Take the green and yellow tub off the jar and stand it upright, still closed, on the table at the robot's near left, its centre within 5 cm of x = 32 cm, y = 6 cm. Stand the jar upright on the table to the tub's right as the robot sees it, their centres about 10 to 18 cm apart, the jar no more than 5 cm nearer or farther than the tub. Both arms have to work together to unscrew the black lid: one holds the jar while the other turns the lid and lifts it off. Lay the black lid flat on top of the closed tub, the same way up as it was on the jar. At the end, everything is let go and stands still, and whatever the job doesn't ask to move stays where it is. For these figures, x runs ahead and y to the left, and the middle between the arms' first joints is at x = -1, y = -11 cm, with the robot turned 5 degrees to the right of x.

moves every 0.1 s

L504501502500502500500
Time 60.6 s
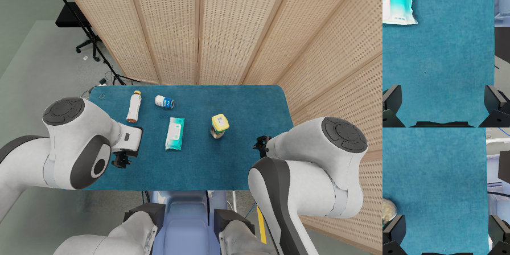C568 R562641272498600501491501400085e555557152 L440640280498600498490498401085e430556164

L508502504500504500500
L518505509500510500500
L527508513500516500500
L540513520499520500500
L549517525498522500500
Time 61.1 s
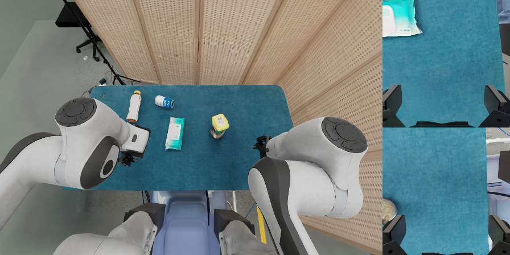C568 R562641272498600501491501400085e555557152 L447641283497600501476501403085e429555167

L561521532497522499500
L571524537496522499500
L578527541496522499500
L581528543495522499500
L583529545495522499500
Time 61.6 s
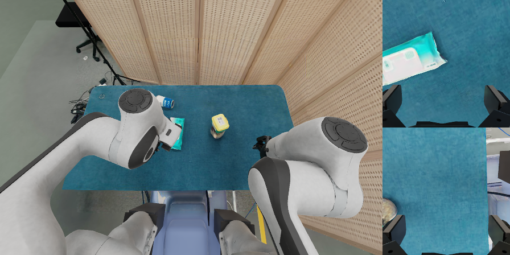C568 R562641272498600501491501400085e555557152 L471648295496600503451501413085e432550186

L583529545495522498500
L583528545496522498500
L582528545496521498500
L582528545497521499500
L581528545497522500500
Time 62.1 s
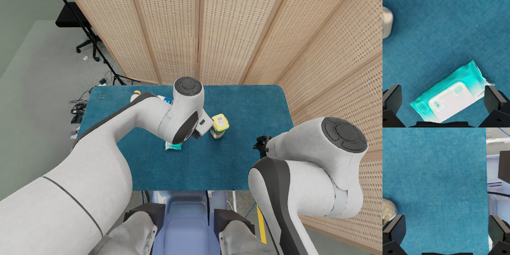C568 R562641272498600501491501400085e555557152 L501656309499600501431500428085e443551213

L579528546498523501500
L578528547499523501500
L571527544499522501500
L564525540498522502500
L552521534498521502500
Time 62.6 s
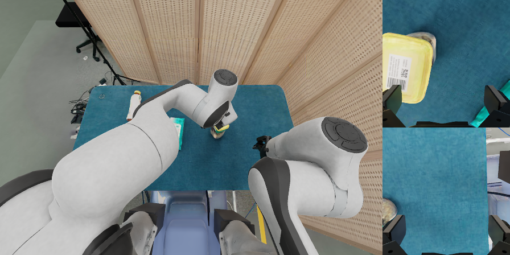C568 R562641272498600501491501400085e555557152 L527664322501600501414501449085e454560234

L543517529499520502500
L531513523499515502500
L522510517499512502500
L512507511499508503500
L506505507499505503500
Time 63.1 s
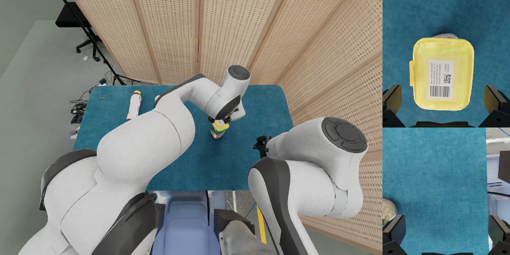C568 R562641272498600501491501400085e555557152 L537667329501600501408501461085e460568243

L503504504499504503500
L501503503500503502500
L501504502500503502500
L500504502500503502500
L501504501499502502500
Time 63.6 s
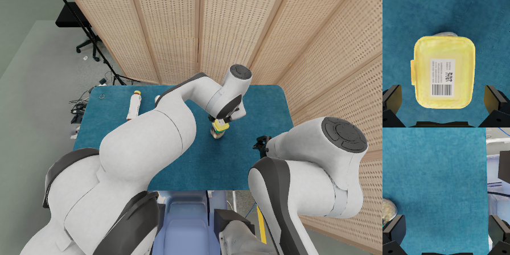C568 R562641272498600501491501400085e555557152 L537667329500600501407500463085e461569244

L501504501
L501503502
L501501502
hold
hold
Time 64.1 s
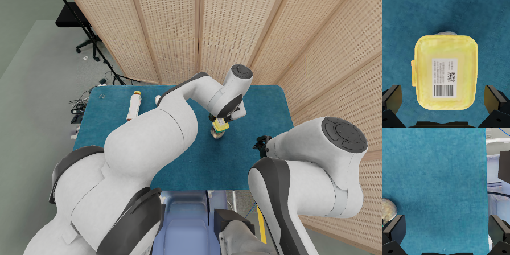C568 R562641272498600501491501400085e555557152 L538668330499600500407499464085e462570245

L499498499
L499499499
L499499498
L499499498
L499499498
L499499499
L498499499
L498499499
L498499499
L498499499
L498499499
L498499499
L498499499
L500502496
L502504493
L504510492
L505516491
L504521493
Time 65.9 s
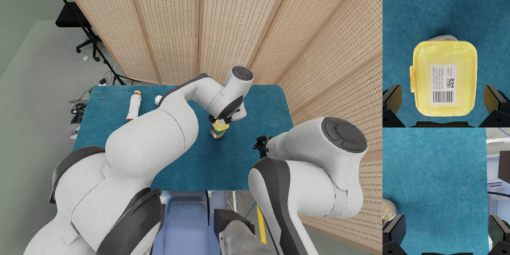C568 R562641272498600501491501400085e555557152 L538670328498600499406498465085e462570245

L504525496
L504528499
L505530502
L505528503502498499500
L505526504502497499500
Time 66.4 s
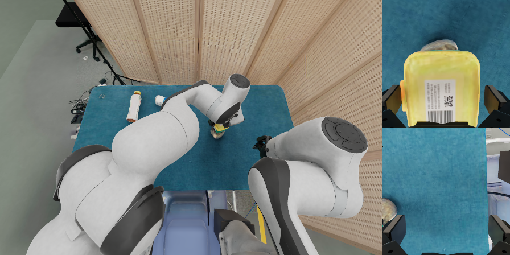C568 R562641272498600501491501400085e555557152 L538677326498600499406498466085e462571246

L505519504502497499500
L504513504502497499500
L504508505502497500460
L504506505502497500460
L503506504502497500460
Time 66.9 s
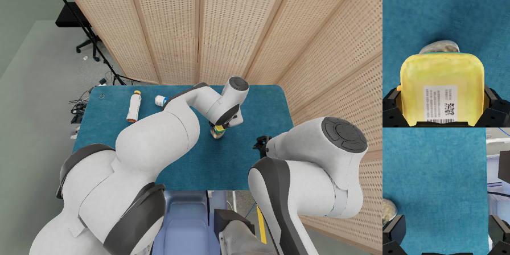C568 R562641272498600501491501400085e555557152 L538679326498600499406498466071e463572247

L503506503502497499460
L502506502502498499460
L501506501501498500460
L500506500
L500506500
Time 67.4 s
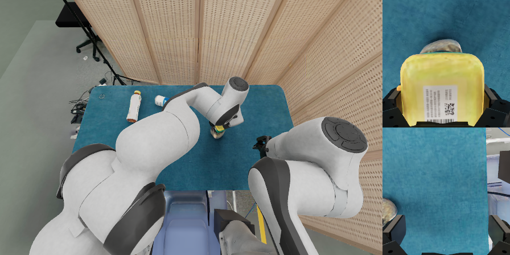C568 R562641272498600501491501400085e555557152 L539679327499600500407499464071e463572247

L500506500
L500506500
L500506500
L500506500
L500506500
L500506500
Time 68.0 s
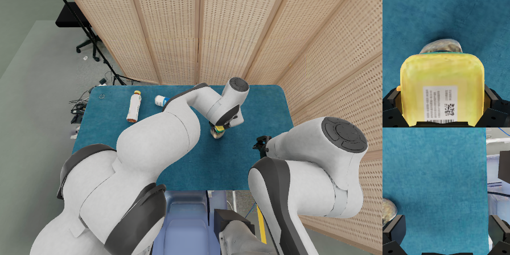C568 R562641272498600501491501400085e555557152 L539680327499600500407499463071e463572247

L499501499
L497496498
L488490493500501500490
L479485488500503500490
L463484479500506500490
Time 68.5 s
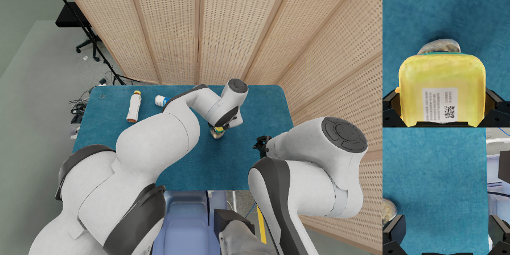C568 R562641272498600501491501400085e555557152 L537680326499600501407499463070e462570245

L449482471499509500490
L433483463499512499490
L424484456499512499490
L419488450499512498490
L418491445499512497490
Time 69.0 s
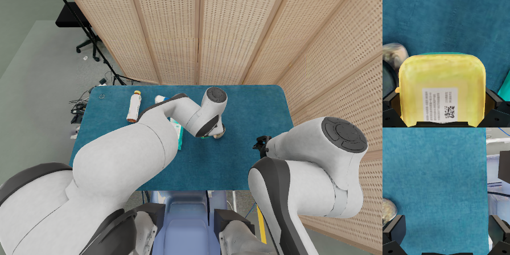C568 R562641272498600501491501400085e555557152 L514680316496600501403497475070e453560235

L419495443499513497490
L420499443499512497490
L421501445499512497490
L422503447500512497490
L422503451500512497490
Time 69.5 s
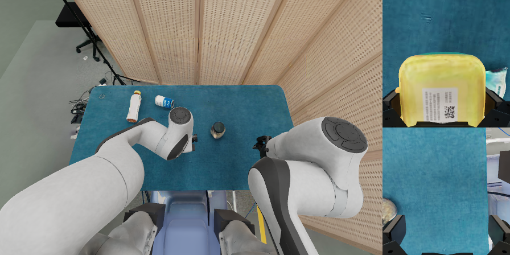C568 R562641272498600501491501400085e555557152 L485685298497600500401497489070e443551217

L423504452501512497490
L429504456501512497490
L435506459501511497490
L446511466501510497490
L455516472501510497490
